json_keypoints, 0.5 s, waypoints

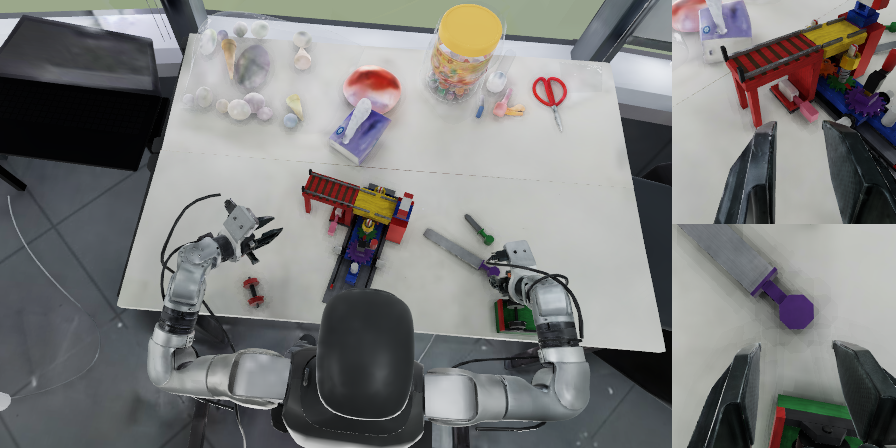R 263 -313 49, 42 10 -90, 25 -97 1, 41. L 295 178 159, 63 -68 -38, -74 -68 0, 25. Camera -41 37 993, 39 2 -92, 9 -100 2
{"right": {"points": [212.9, -324.6, 157.5, 255.7, -283.3, 48.9, 271.1, -342.1, 49.6]}, "left": {"points": [219.8, 259.2, 204.7, 278.4, 162.6, 158.6, 311.3, 192.8, 158.7]}}

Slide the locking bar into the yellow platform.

{"right": {"points": [212.2, -325.3, 151.7, 259.9, -283.7, 45.3, 276.0, -342.4, 47.0]}, "left": {"points": [219.9, 259.1, 204.5, 278.4, 162.4, 158.5, 311.4, 192.6, 158.6]}}
